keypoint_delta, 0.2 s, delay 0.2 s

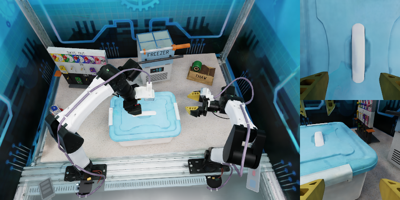R 187 735 447, -96 13 26, 26 0 96, 59. L -48 692 407, 37 93 3, 7 1 -100, 59. Camera 945, 0 85 53, 100 0 0

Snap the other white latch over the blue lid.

R500500499498500496501501504 L489484490502500493500502502
